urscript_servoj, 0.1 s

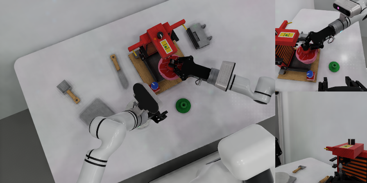R joints 13 107 -135 -62 17 -31 12, 432 -28 157, 73 67 -13, 67 -74 0, 9. L joints -31 -79 -70 -103 -84 71 -144, 307 89 191, 10 -57 -82, -98 -18 0, 49. Camera 124 261 1420, 21 -10 -97, -44 -90 0
servoj([0.2308, 1.8711, -2.3512, -1.0821, 0.2923, -0.5444, 0.2157]) # right
rq_move(219) # right
servoj([-0.5376, -1.3871, -1.2152, -1.8048, -1.4737, 1.2433, -2.5212]) # left
rq_move(59) # left

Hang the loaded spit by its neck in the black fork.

servoj([0.2351, 1.8718, -2.3521, -1.0800, 0.2924, -0.5554, 0.2198]) # right
rq_move(255) # right
rq_move(56) # left
